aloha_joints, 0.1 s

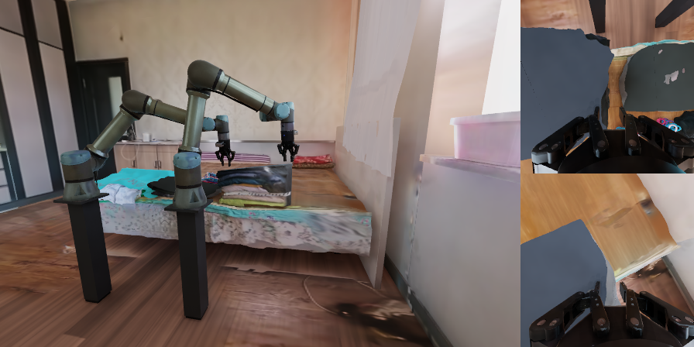R joints 28 -79 103 -119 -86 -214, 398 -728 282, 11 -6 -99, -46 -89 0, 43. L joints 28 -50 67 -112 -84 -55, 502 -303 227, 13 -1 -99, 10 99 0, 45. Camera -887 -803 438, 97 18 -18, 19 -98 0
[0.484, -0.865, 1.175, -1.961, -1.465, -0.968, 0.51, 0.484, -1.380, 1.792, -2.084, -1.499, -3.731, 0.49]

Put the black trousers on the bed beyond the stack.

[0.486, -0.862, 1.176, -1.966, -1.466, -0.967, 0.50, 0.486, -1.375, 1.794, -2.091, -1.499, -3.729, 0.50]
